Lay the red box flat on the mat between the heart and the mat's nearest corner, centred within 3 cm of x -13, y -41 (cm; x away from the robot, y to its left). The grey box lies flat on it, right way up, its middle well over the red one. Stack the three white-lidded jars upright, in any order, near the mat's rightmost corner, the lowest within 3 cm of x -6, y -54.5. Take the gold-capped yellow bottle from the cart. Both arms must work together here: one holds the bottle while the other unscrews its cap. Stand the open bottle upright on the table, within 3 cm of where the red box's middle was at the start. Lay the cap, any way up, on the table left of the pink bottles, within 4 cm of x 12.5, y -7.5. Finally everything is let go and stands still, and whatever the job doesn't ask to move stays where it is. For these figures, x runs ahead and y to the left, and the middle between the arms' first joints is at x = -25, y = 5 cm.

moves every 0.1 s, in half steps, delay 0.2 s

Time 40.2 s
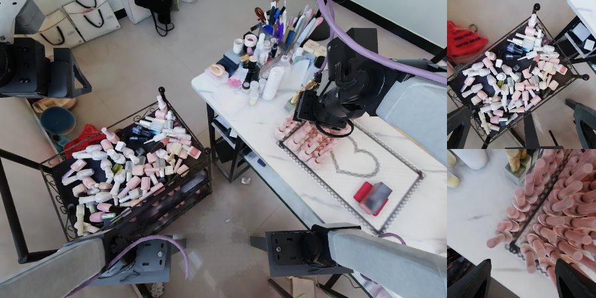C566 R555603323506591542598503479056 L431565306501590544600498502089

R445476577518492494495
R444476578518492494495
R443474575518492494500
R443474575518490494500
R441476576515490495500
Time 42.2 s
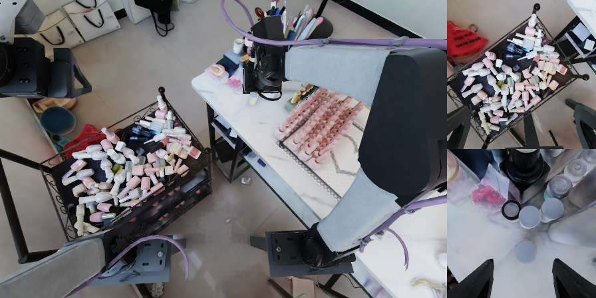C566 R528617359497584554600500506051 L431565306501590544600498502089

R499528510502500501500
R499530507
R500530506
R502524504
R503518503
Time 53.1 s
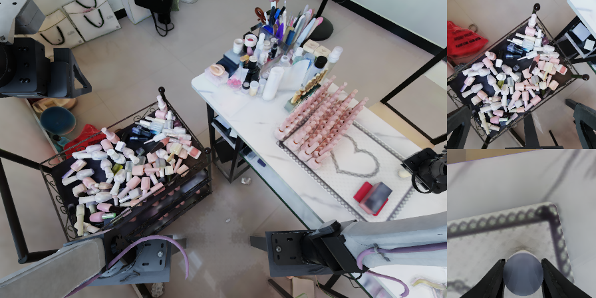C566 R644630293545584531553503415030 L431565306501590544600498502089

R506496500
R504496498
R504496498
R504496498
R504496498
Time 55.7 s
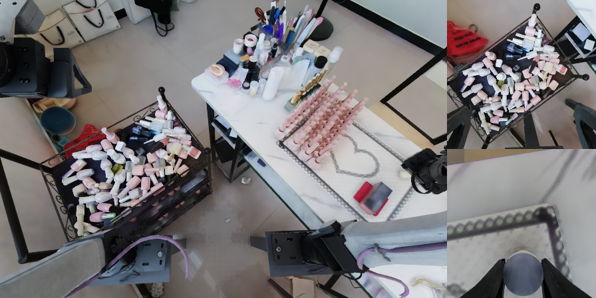C566 R645630293546584530552502415032 L431565306501590544600498502089

hold
R502496501
R502496501
R500470503
R497442503
R477412515
R456394523500498497500
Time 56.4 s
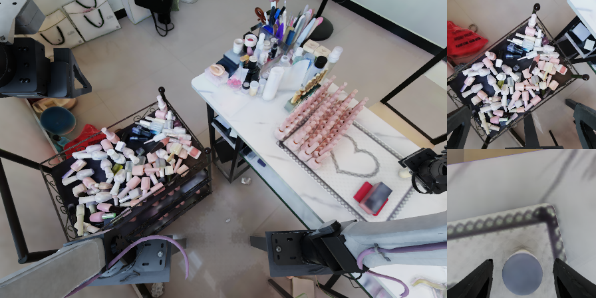C566 R645628293545584530552502415052 L431565306501590544600498502089

R432420534
R416454536496496505500
R420486526495500509500
R421494525494502508500
R421492525495504506500
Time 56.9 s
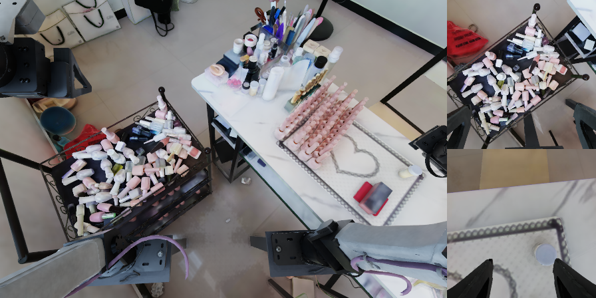C566 R636610301548581534557500418052 L431565306501590544600498502089

R425490523496504505500
R425490523496504505500
R425490523496504505500
R428490525497502503500
R428486528
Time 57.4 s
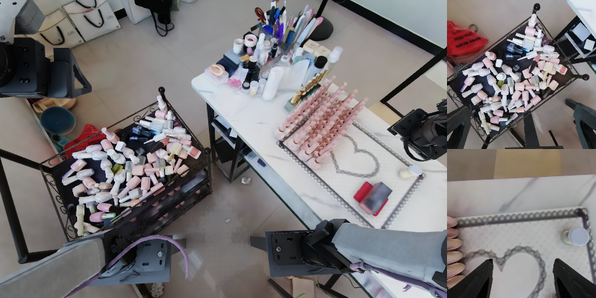C566 R621607309546582534561499421052 L431565306501590544600498502089

R431480531502504501500
R435478533502504501500
R436478535503504500500
R435480533503504500500
R436486532
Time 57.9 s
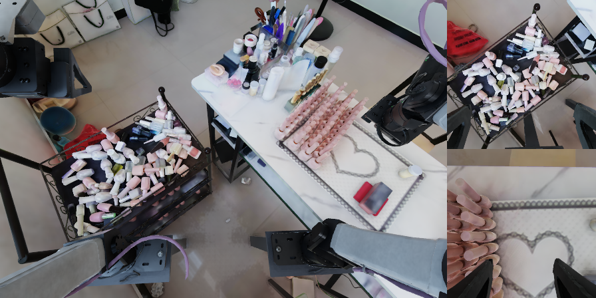C566 R606604318543583536565499424052 L431565306501590544600498502089

R435492533500504500500
R435498536500504500500
R437504533
R435508533497504500500
R436506535497504500500
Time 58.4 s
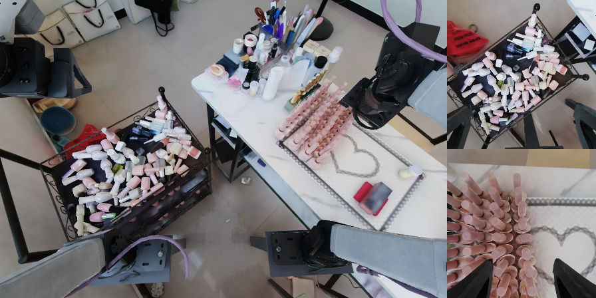C566 R591601327542582540569500428052 L431565306501590544600498502089

R439504535
R438504536496504499500
R436504535497504497500
R437504533497504497500
R436504532497504497500
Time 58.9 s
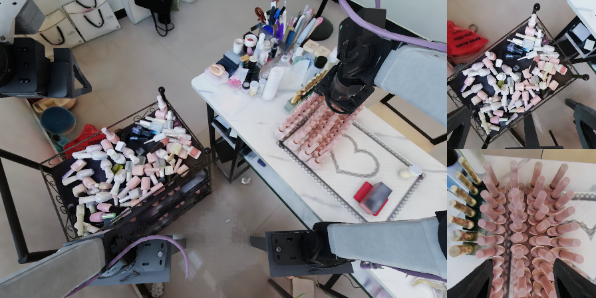C566 R576600337540582542572500431052 L431565306501590544600498502089

R437502533497504497500
R439504532497502497500
R439504532
R437504530494502498500
R439502532495502496500
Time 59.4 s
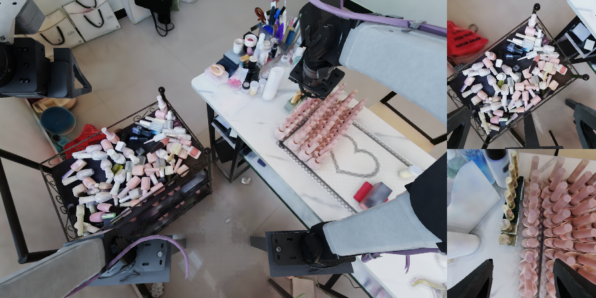C566 R561599346538582544575501434052 L431565306501590544600498502089

R437502530494500495500
R437504530494500495500
R441504529494502495500
R440506527494502495500
R438506529492500494500
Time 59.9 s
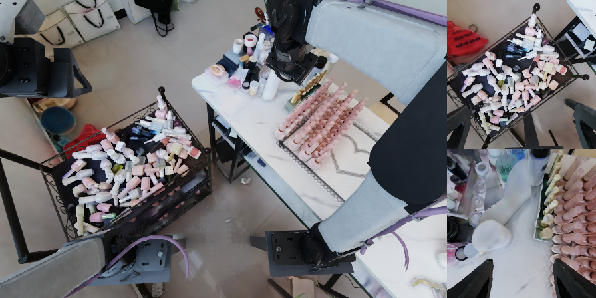C566 R546596356535581547578503437052 L431565306501590544600498502089

R440508527492500494500
R447528531491500492500
R456546536490500494500
R467556532490502494500
R489574525491502492500
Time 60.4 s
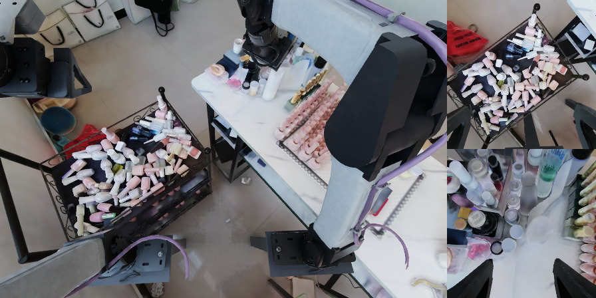C566 R532595365533581549580503441052 L431565306501590544600498502089

R506584518492504494500
R514586517494504495500
R515572513494504495500
R513572509494502495500
R512568508494502495500
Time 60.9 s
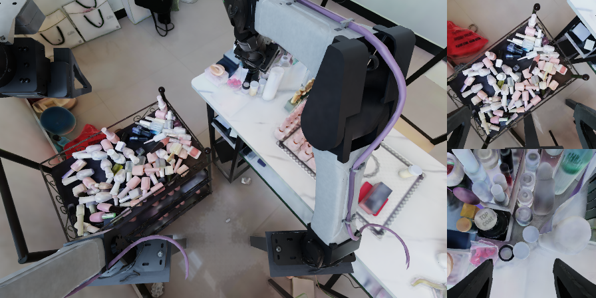C566 R530606371533582547580501440052 L431565306501590544600498502089

R510568506494502495500
R509568505494500495500
R510562501494500495500
R510556498493500496500
R505552497493500496500
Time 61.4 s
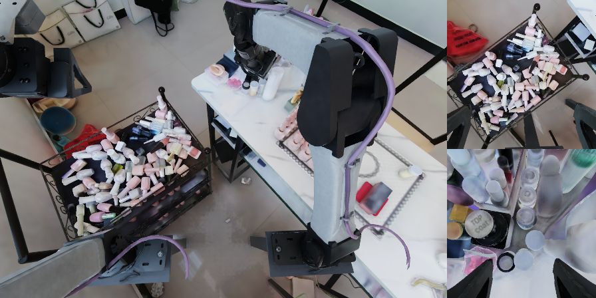C566 R531612373534581547580502440052 L431565306501590544600498502089

R504554495491500498500
R501558493490500499500
R501560493490498499500
R501556490490498499500
R503550490488500498500
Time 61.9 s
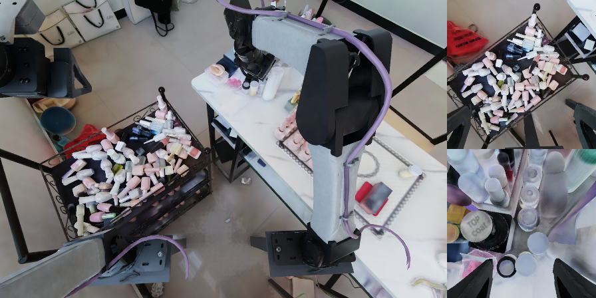C566 R530614374533581548580503440052 L431565306501590544600498502089

R503544490488500498500
R503540490491500498500
R503536490491500498500
R505534491491500498500
R503534490491500498500
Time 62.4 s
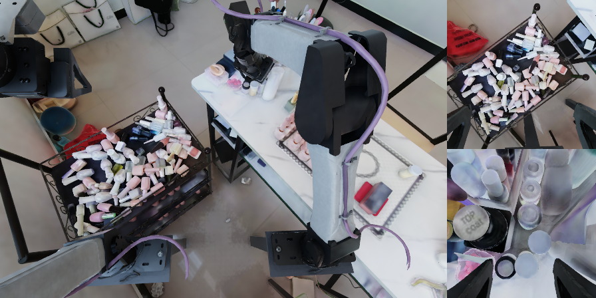C566 R530616374533582548580503440052 L431565306501590544600498502089

R503534490491500498500
R503534490491500498500
R503534490491500498500
R505534491491500498500
R503532490491500498500
R505526491493500499500
R504518493
R504516493
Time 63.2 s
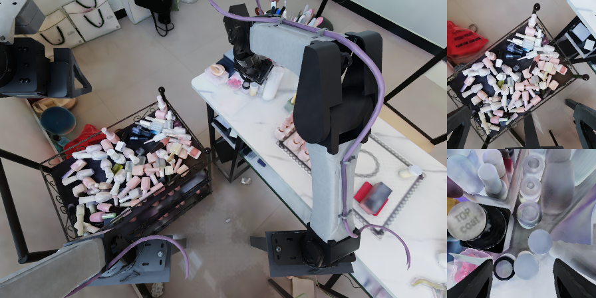C566 R530619373533582546580501440052 L431565306501590544600498502089

R504514493
R504514493
R504514493
R502514494
R502514494
R502512494
R502512494
R502512494
R502512494
R502512494
R502512494
R503510497
R503508497
R501506498
R501504498
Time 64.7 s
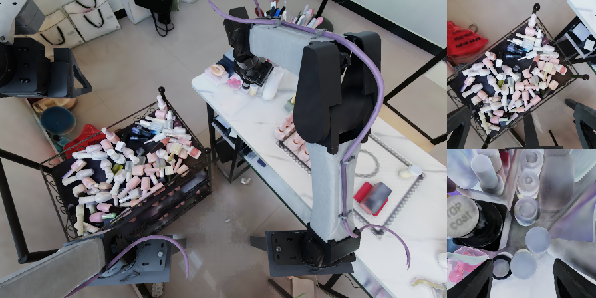C566 R531620373533583545580500440052 L431565306501590544600498502089

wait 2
R500510500
R498514499
R498516499
R498518499498500499495
R497518500500500500495
R497514500
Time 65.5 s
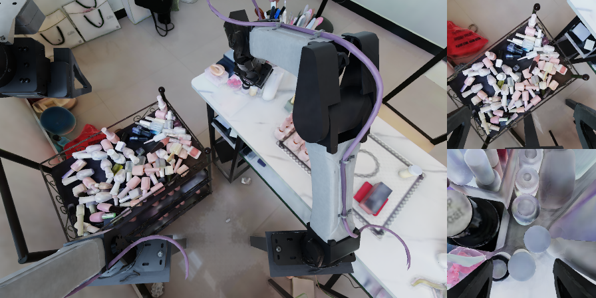C566 R531622372533583544580499440050 L431565306501590544600498502089

R496514499
R494514500
R496512502
R496516502
R494516500
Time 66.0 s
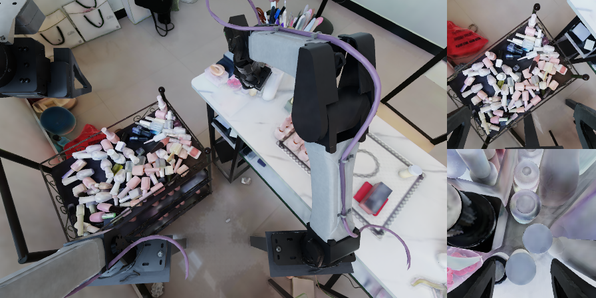C566 R531625372533583544580499440048 L431565306501590544600498502089

R494514500
R494514500
R496516502
R496514502
R497510500
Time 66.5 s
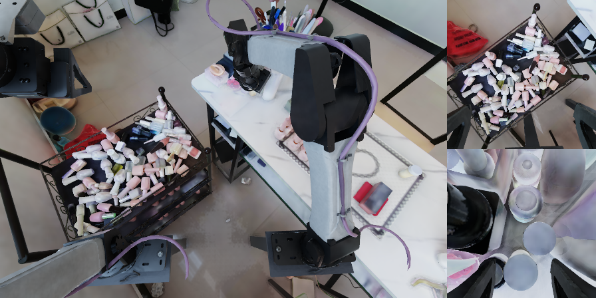C566 R531627372533583544580499440048 L431565306501590544600498502089

R497504500
hold
hold
hold
hold
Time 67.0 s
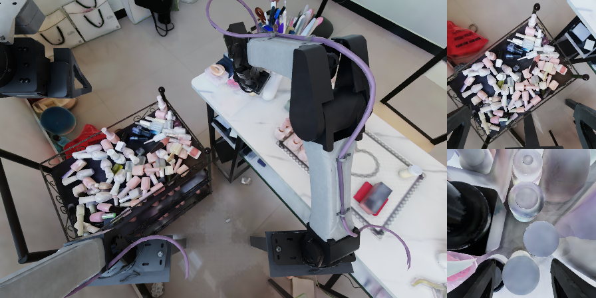C566 R531629372533583544580499440048 L431565306501590544600498502089

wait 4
R497500500500500500460
R497500500501500498460
R498500499501500498472
R500500500500500500472
R500498500500500500472
R498470499
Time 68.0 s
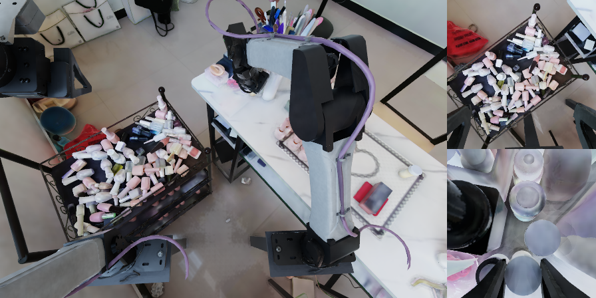C566 R531629372534583544580499440029 L431565306501590544600498502089

R498440499
R493398489
R487360484
R487338463
R493362465507500501490
R502362452507502501490
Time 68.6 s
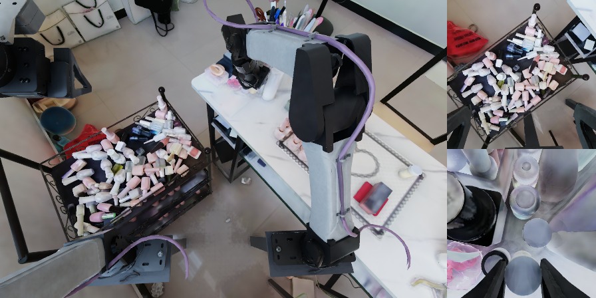C566 R529619370534584542580497441029 L431565306501590544600498502089

R529392448506506500490
R552410439504508498490
R566424435504510498490
R576438439504510498490
R585446447506510500490
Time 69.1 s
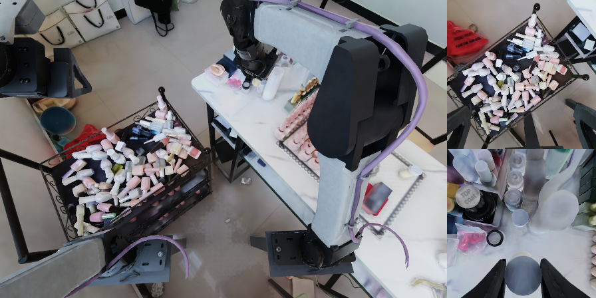C566 R531604359533584542580498440029 L431565306501590544600498502089

R585454449506510500490
R580452453508508499490
R575452456510504501490
R570454458510504501490
R573456457509502502490
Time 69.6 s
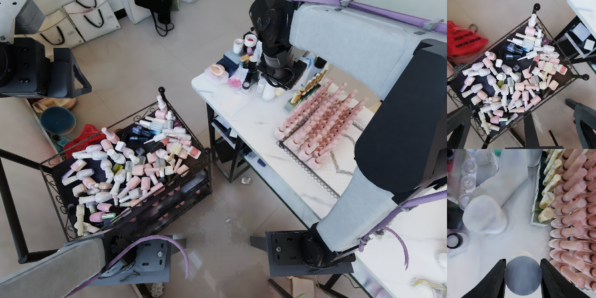C566 R547601348538585538575496433029 L431565306501590544600498502089

R572458456509502502490
R568462458507500504490
R568464458507500504490
R569466459507500504490
R568470461507500504490
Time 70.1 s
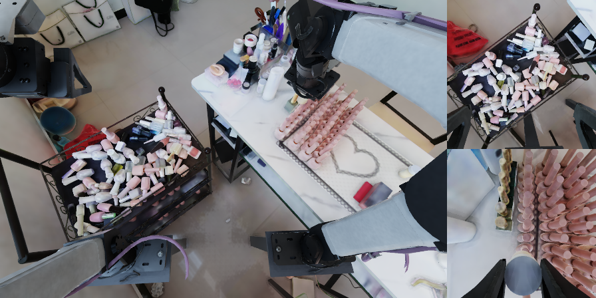C566 R562598338539585536571498429029 L431565306501590544600498502089

R568470461506498502490
R569472462507498501490
R567474465507496501490
R570476465507496501490
R570474468507496501490
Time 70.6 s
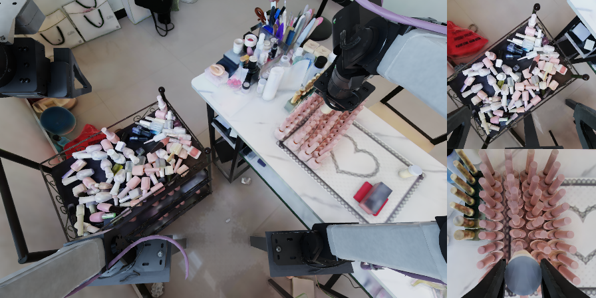C566 R578596328540585534566499425029 L431565306501590544600498502089

R570476470508496499490
R570474470508496499490
R571476469510496498490
R572474472510496498490
R572474472508494497490
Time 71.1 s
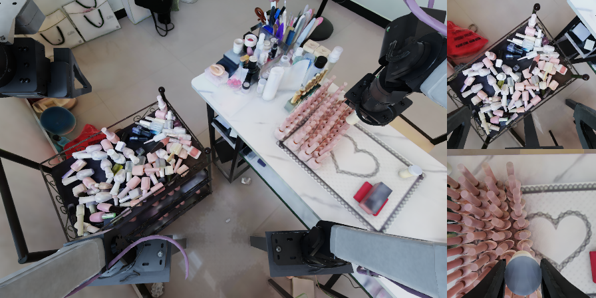C566 R594596319540586532562500422029 L431565306501590544600498502089

R573474473508494497490
R570474473508494497490
R572474472510494495490
R572472472510494495490
R572472475510494495490
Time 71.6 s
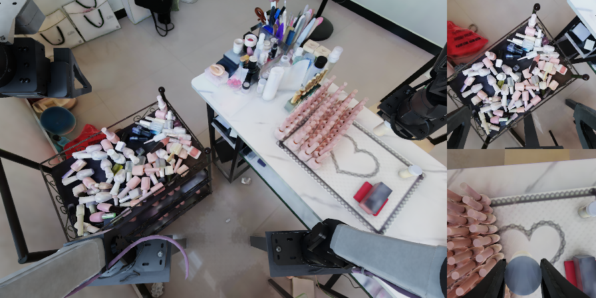C566 R610596311541586530558501419029 L431565306501590544600498502089

R575470474510494495490
R576470478509492492490
R579470481509494492490
R584464485511494491490
R587460485511494491490
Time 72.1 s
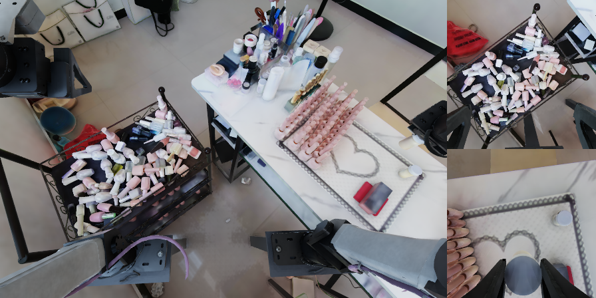C566 R624597301541587527554501416029 L431565306501590544600498502089

R587460485512494489490
R581482488510494488490
R574500490509492489490
R566512493509492489490
R546500502509492489490
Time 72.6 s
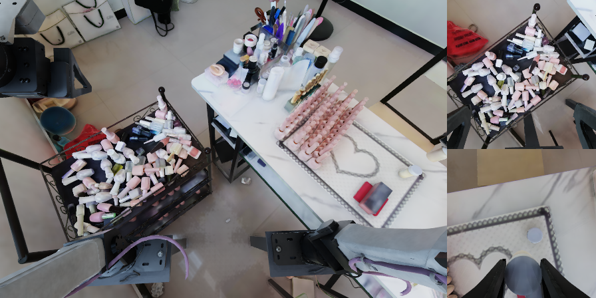C566 R639599294542586527550502414029 L431565306501590544600498502089

R529504509509492489490
R518510513508490491490
R512520513506490492490
R512518510506492492490
R514510512506494492490
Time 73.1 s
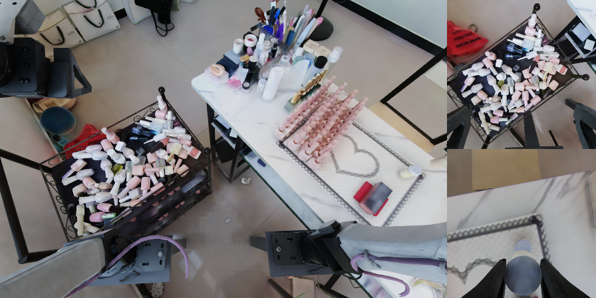C566 R644605292543586528551503414029 L431565306501590544600498502089

R517500511506494490490
R518498510506494490490
R516500506503496490490
R515500505502496491490
R514500502502498491490
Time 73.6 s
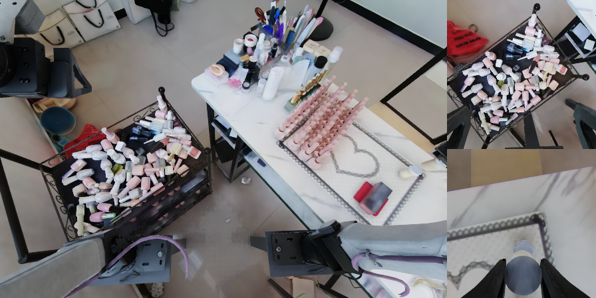C566 R644609293543585528551503414029 L431565306501590544600498502089

R514494502502498491490
R513490503502496491490
R515486505502496491490
R513486503502496491490
R513486503502498494490
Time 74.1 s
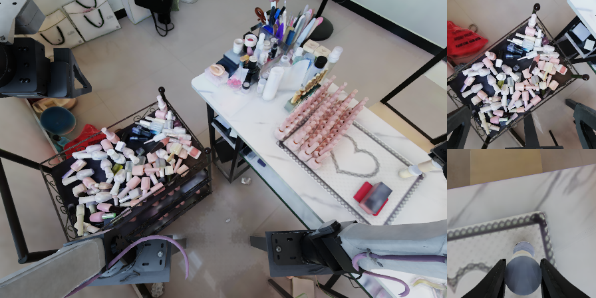C566 R644611293544585529551502414029 L431565306501590544600498502089

R512488502502498494490
R510488503502498494490
R510486503504498493490
R512486502504498493490
R512486502502498494490
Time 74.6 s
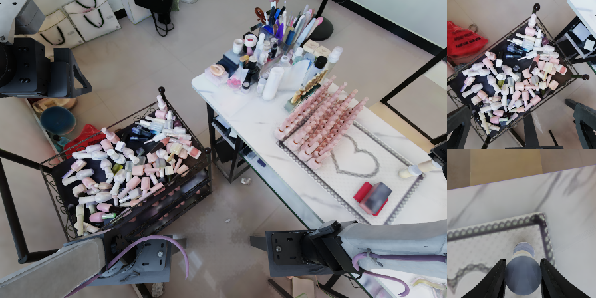C566 R644611293544585529551502414029 L431565306501590544600498502089

R512484502502498494490
R512484502502496494490
R512484502502498494490
R512484502504498493490
R510484503504498493490
R510484503504498493490
R512484502502498494490
R512482502502498494490
R512482502502498494490
R512482502502498494490
R512482502502498494490
R512482502502498494490
R510482503502498494490
R510482503502498494490
R510484506502498494490
R510484506502498494490
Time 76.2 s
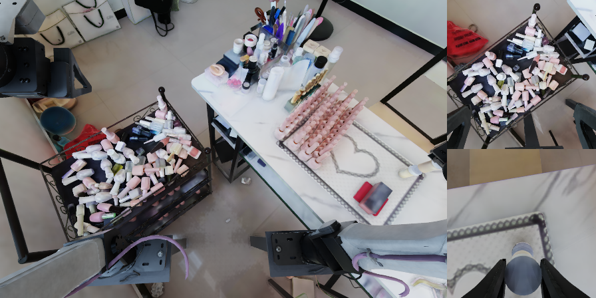C566 R645612292544585528551502414029 L431565306501590544600498502089

R509490505502498494490
R509496505502498494490
R509496505502498494490
R507504504502498494490
R503512503
R502514501
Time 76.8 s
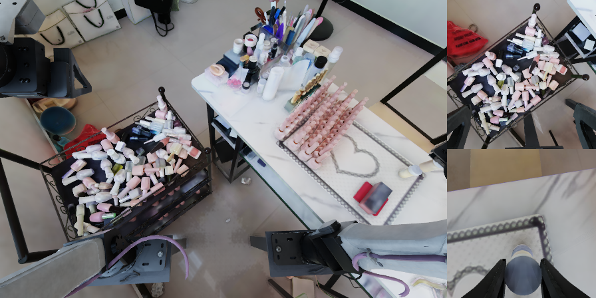C566 R645611293545584529552502415029 L431565306501590544600498502089

R500518500
R502520501
R500518500
R500518500
R500516500
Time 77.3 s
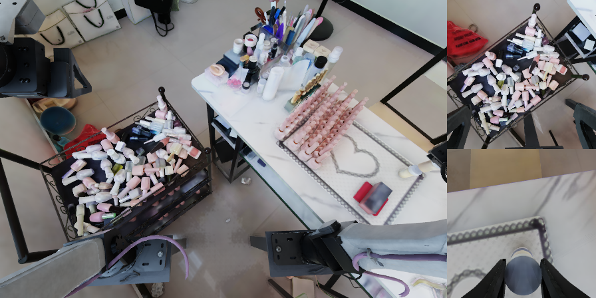C566 R646613293546584530552501415029 L431565306501590544600498502089

R500516500
R498518499
R500514500
R500510500
R500508500
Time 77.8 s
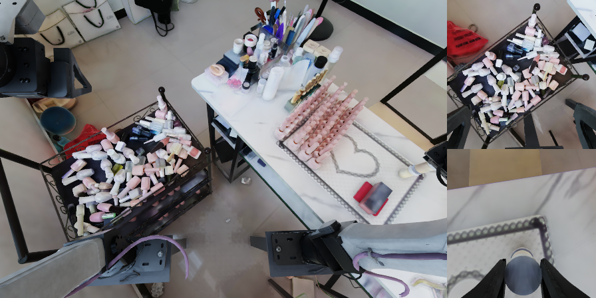C566 R646615293546584530552501415029 L431565306501590544600498502089

R500506500
R498508499
R498508499
R498508499
R498508499
R498508499
R498508499
R497508500
R497504500
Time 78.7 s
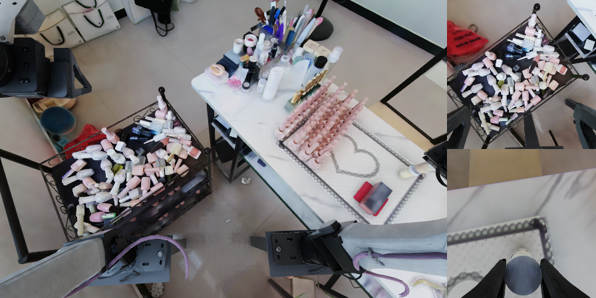C566 R646616293547583530552501415029 L431565306501590544600498502089

hold
hold
hold
R500500500500500500524
R500500500500500500524
R500500500500500500522
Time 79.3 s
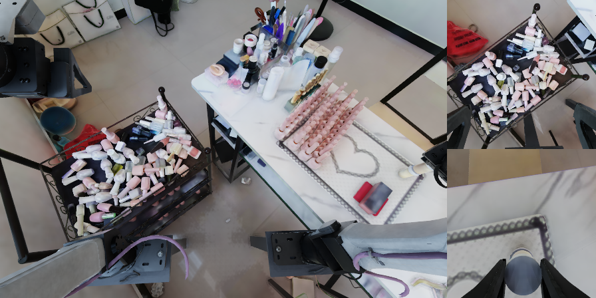C566 R646616293546584530552501415030 L431565306501590544600498502089

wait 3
R496472502
R495442503
R467416517501500498500
R444392531504502493500
R421412540505502491500
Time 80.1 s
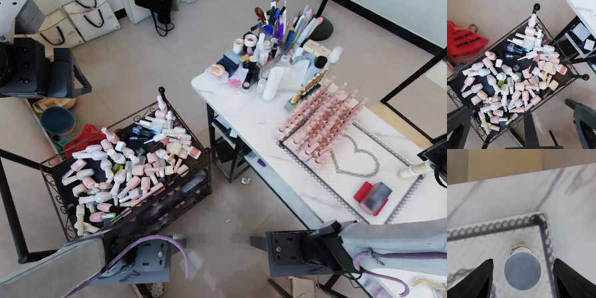C566 R645614293545585529553501415052 L431565306501590544600498502089

R412446541504504493500
R423480529501510496500
R419500521500512497496
R422500520500514497500
R428490523502514494500
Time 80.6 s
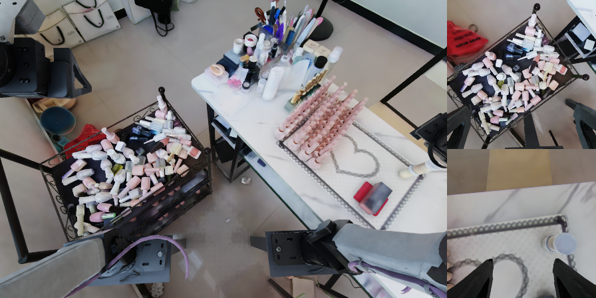C566 R629603303549581533557499418051 L431565306501590544600498502089

R431484525506514492500
R431486522506514492500
R429488521506514492500
R430488524506514492500
R431488525506514492500
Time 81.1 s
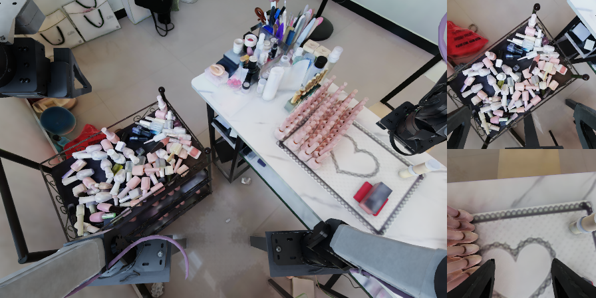C566 R612603312551579535558499418049 L431565306501590544600498502089

R434488522506514492500
R435490521505514491495
R435490524505516491495
R435490526505516491500
R437484530506514490500
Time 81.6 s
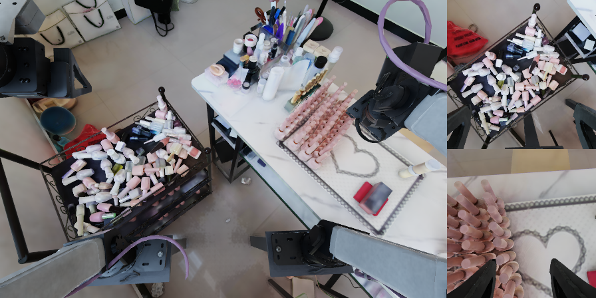C566 R596603320553576538559499419044 L431565306501590544600498502089

R440476533509514489500
R442476534509514489500
R440478536509514489500
R440480536509514489500
R439480535509514489500
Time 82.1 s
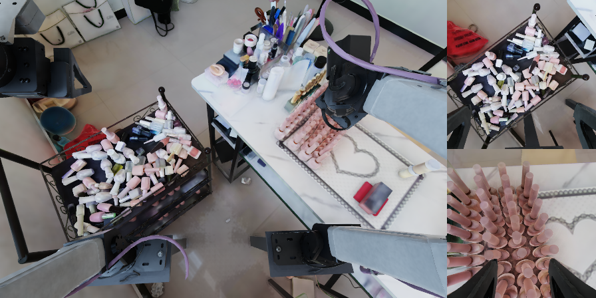C566 R580604328555574539559498419044 L431565306501590544600498502089

R440478536509514489495
R440478536509512489495
R443478536509512489500
R442480537508510488500
R442480537508510488500
